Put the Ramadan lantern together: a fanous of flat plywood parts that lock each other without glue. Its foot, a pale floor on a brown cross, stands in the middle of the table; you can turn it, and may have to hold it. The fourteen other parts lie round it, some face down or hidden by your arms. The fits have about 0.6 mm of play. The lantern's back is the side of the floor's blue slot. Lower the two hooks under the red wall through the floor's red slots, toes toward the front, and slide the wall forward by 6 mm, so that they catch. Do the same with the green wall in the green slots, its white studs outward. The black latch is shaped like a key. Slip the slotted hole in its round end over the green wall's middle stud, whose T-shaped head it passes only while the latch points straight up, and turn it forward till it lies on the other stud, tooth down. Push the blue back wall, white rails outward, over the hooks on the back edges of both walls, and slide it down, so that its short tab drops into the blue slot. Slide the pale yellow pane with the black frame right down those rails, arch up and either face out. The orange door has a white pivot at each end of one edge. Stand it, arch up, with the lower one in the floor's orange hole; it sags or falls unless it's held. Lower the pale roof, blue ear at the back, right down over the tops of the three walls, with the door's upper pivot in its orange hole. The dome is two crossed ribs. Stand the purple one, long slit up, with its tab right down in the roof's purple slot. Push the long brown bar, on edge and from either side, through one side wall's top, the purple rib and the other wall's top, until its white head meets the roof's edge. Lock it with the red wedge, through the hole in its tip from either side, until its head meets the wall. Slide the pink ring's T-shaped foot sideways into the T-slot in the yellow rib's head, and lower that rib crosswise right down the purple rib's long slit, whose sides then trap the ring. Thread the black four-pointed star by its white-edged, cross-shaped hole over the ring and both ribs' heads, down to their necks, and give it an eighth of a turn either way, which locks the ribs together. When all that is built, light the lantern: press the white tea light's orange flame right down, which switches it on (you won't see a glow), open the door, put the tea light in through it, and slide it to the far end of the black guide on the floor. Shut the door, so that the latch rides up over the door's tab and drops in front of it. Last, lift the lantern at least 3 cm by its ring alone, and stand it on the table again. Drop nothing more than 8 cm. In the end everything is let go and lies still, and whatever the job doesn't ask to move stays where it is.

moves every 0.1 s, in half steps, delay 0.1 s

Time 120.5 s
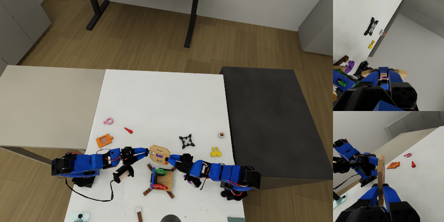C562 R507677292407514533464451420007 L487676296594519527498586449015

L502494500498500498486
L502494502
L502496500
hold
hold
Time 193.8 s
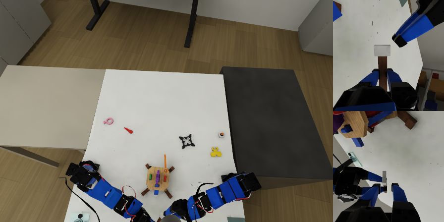C562 R508682239431568475429441537022 L499685230571556457459582539013

R478518503
R476514501498504504500
R486510503498502502488
R492504504500502500488
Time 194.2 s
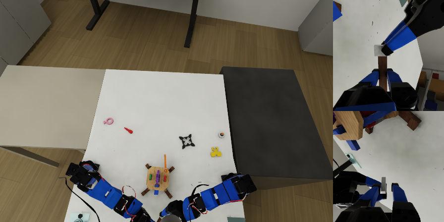C562 R505686238431568476428441537018 L499685230571556457459582539013

R500502500498502500492
R510504493496500500500
R508502496496500500489
R504500500498500500489
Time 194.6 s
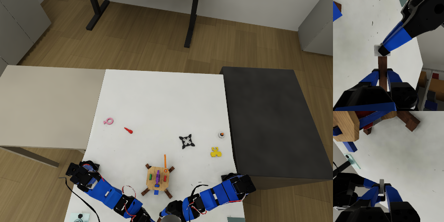C562 R505687238431568475428441538009 L499685230571556457459582539013

R502500500498500500494
R502498500498500500495
R502498500498500500495
hold
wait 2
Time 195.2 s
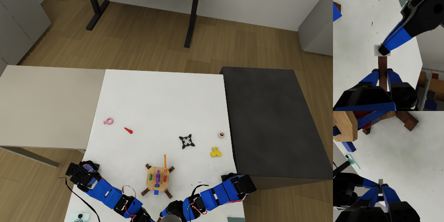C562 R505687238431568475428441538006 L499685230571556457459583539013

hold
L498502500500500502514
L500502502500500502509
L498504502500500500506
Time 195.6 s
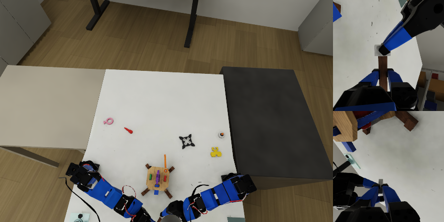C562 R505687238431568475428441538006 L499685230571555457459583539018

L498504502
L496502502
L496500502
L486494509502500502500
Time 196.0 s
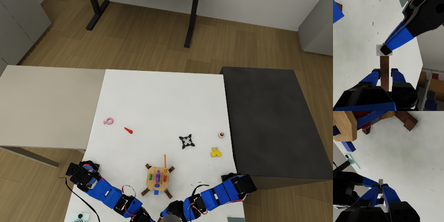C562 R505687238431568475428441538006 L499685231571556457459582539021

L477488513
L477484513
L475490513
L482494509
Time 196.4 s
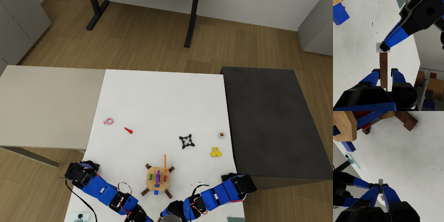C562 R505687238431568475428442538006 L495682233572554456460583539021

L490500505
L494504502
L496504500
L496504500
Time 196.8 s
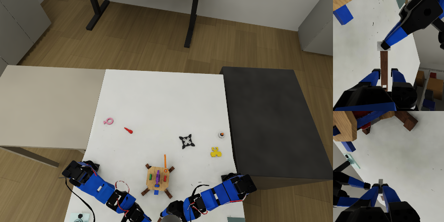C562 R505687238431568475428442538006 L494681234572554456460583539021

L496504500
L498504500
hold
hold
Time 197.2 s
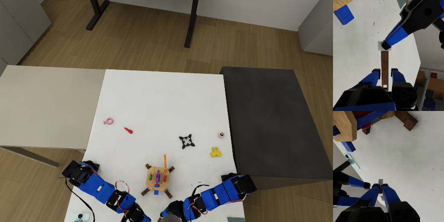C562 R505687238431568475428442538006 L494681234571555456460583539021

hold
R503500510498506496495 L492498502500500502500
R507502522496512494495 L488496507
R520496539487526491495 L461486524502500504500
R533494552479540485495 L436480541505500510500
R526496539483530491495 L417472550507500510500
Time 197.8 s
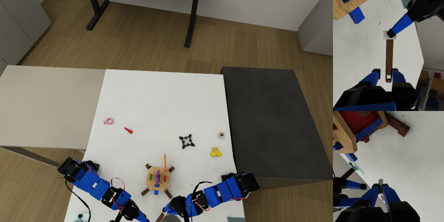C562 R508686243431569479432448552006 L487680237569559458457580541021

R515502525492518492495 L407468557507500510500
R509504514496510494495 L415470553504500508500
R502500508 L426472544504500506500
R502502504 L455478526
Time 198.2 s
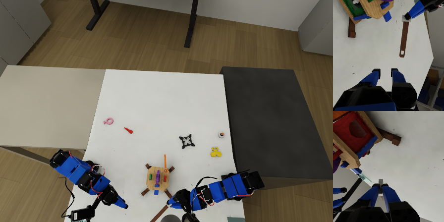C562 R511685247431570482437454563006 L469674249563567461450574545021

R500502504 L483482511
R500502504 L494488502
R500500504 L500490500496500494500
L502492500
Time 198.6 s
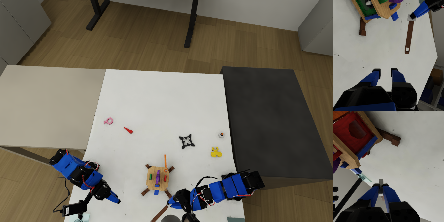C562 R511685247431570482437454563006 L464672252563568462449573546021

L502494500
L502496500
L502496498
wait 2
R504500506498504498495
R509500512496508496494
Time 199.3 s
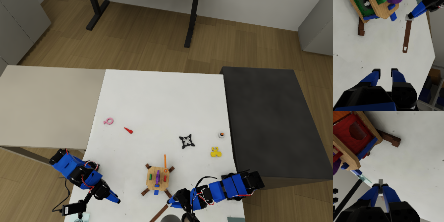C562 R511685247431571483438455564006 L464672252563567461449573545021

R530496530483530491495
R547490548471550489494
R563486557463562488494
R573484560459572486495
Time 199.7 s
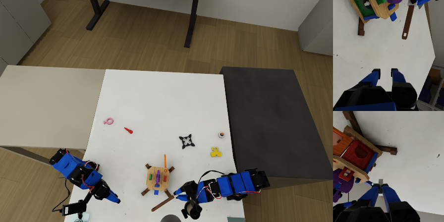C562 R518683255432573490457471585006 L464672252563567461449573545021

R567488549461568490495
R560492539466562494495
R531502524480538497495
R503508510490518503495
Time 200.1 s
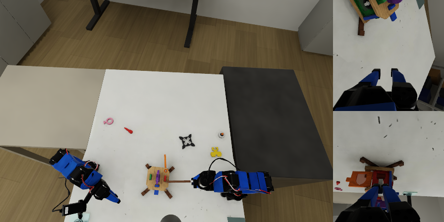C562 R531680265435576502501498600006 L464672252563567461449573545021

R498514504496508498495
R496512502
R496504500
hold
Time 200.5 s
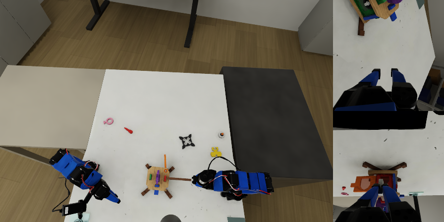C562 R532682266436577504507501600006 L464672252563567461449573545021

hold
hold
hold
R498500498500500504495
R498502498
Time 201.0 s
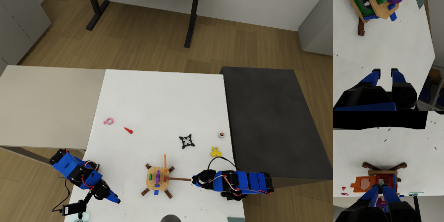C562 R531682266436577504507501600006 L464672252563567461449573545021

R500506498
R500504496498500500495
R502506496
R496504498
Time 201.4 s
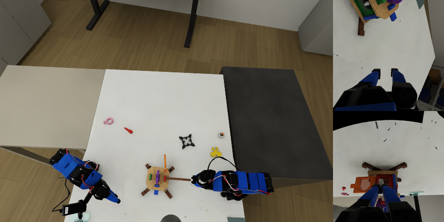C562 R531683266435576504508502600006 L464672252563567461449573545021

R490502499
R490500501
R492502500
R490502501500498502495
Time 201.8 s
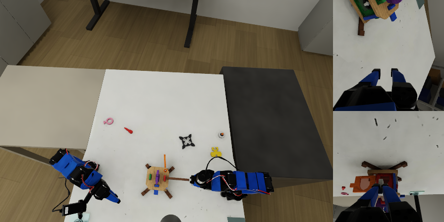C562 R530683266435576504508502600006 L464672252563567461449573545021

R492502500
R492500500
R490500501500500502495
R494502500
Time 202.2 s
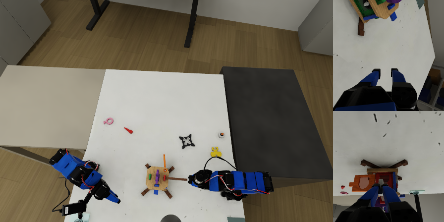C562 R528683266434575504508502600006 L464672252563567461449573545021

hold
hold
hold
R494498500
R488500503
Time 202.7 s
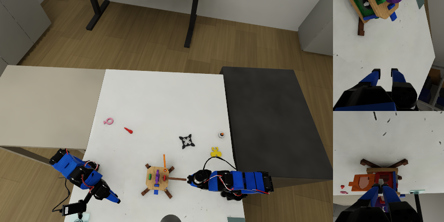C562 R527683266434575504508502600006 L464672252563567461449573545021

R488500503502500502495
R490500503
R488500501
R490500501
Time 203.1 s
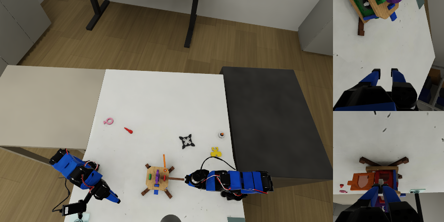C562 R525683267433574504508501600006 L464672252563567461449573545021

R490500503
R488500503
R492500502
R492502500
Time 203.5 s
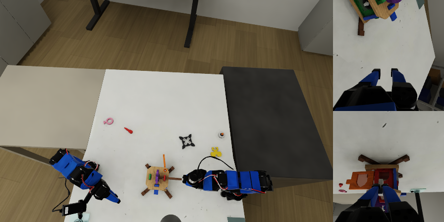C562 R522684267433574504508501600006 L464672252563567461449573545021

R488502501
R490500503
hold
hold
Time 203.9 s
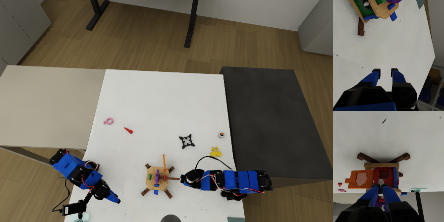C562 R521684267433574504508501600006 L464672252563567461449573545021

hold
hold
R494502500
R488500501
R490500501
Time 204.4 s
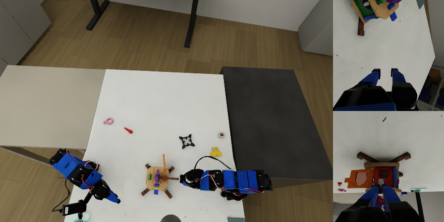C562 R520684267433574504507501600006 L464672252563567461449573545021

R490500501
R488500503
R492500500
R492500500
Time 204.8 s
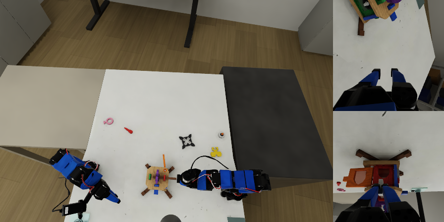C562 R517684267433574504507501600006 L464672252563567461449573545021

R488500503
R490500501
R490500501
R488500503
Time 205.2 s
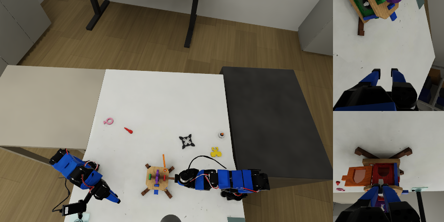C562 R515684267433574504508501600006 L464672252563567461449573545021

R492500502
R492502500
R488502501
R490500501
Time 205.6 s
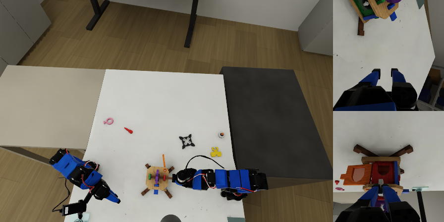C562 R513684268433574504508501600006 L464672252563567461449573545021

R490502501
R488500503
R492502500
R490502501
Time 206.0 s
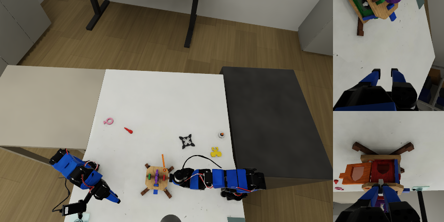C562 R511684268433574504508501600006 L464672252563567461449573545021

R486502503
R492502500
hold
hold
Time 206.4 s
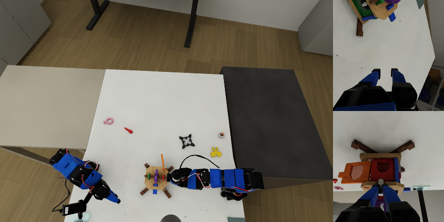C562 R509684268433574504508501600006 L464672252563567461449573545021

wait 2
R498502500
R496502500
R494502500
R494502500
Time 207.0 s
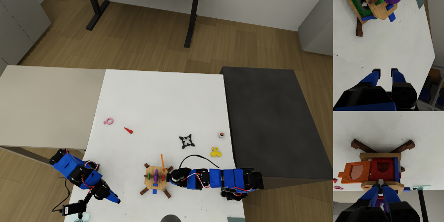C562 R509684268433574505508501600006 L464672252563567461449573545021

hold
hold
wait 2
R500502500500500500514 L504504502504500502500
R500502502500500498509 L508508502506500506500
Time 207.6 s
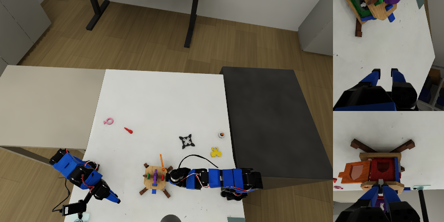C562 R508684268432573505508501600008 L464672252563568462449573546021

R500502502500500498506 L520528503521502517500
R500496502 L532546508531504526500
R502490502 L537566514540506538500
R504484502500500504500 L539574518541508548500
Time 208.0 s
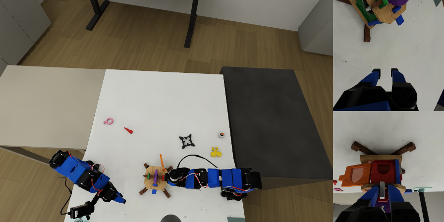C562 R508685268434575505508501600015 L469679252551582473442556559021

R518476501 L541576520539510552500
R530474500500500498500 L543576522533512552500
R552472497500500500500 L535568524525510551500
R568466494503500510500 L527556523518510545500
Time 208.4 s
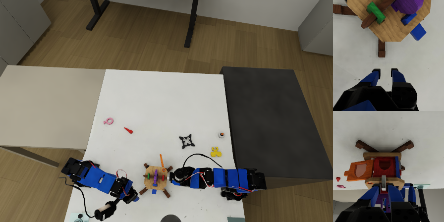C562 R513679268432573505508501600015 L478694256518598493435517574021

R572474494503500512500 L517532515509506528500
R572482494501500510500 L509518510505502514500
R546490496 L502506506
R520496499500500502500 L498504504
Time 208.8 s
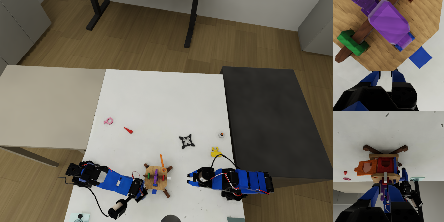C562 R527673267426567506508500600015 L481700258501600500437501578021

R508502500 L498500504
L498500504
L496502504
L496502504
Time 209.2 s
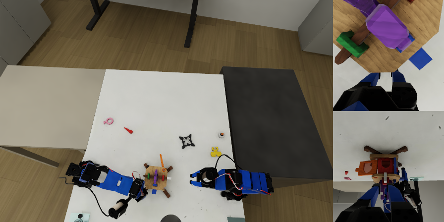C562 R529673267426567506508500600015 L482700258501600500437501578021

L498502502
hold
hold
hold
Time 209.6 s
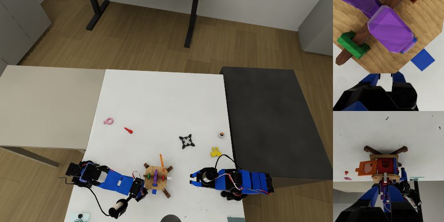C562 R529673267426567506508500600015 L481701258500600500437500578021

hold
L500502500
L500506500
L498512500
L498516502
L498514502
L498510500
L500514500
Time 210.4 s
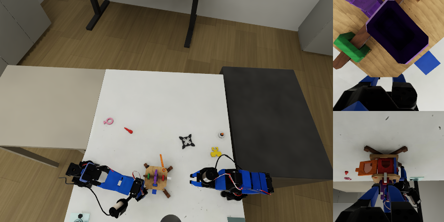C562 R529673267426567506508500600015 L481703259499600500437499578021

L500518500
L498520500
L498522500
L500514494500500500493
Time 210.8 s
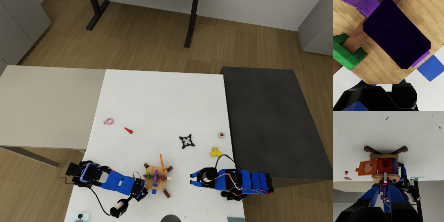C562 R529673267426567506508500600015 L481706259499600500437499578021

L503502486500500498493
L503500488500500498481
L502500494500500500484
L500500494500500498487
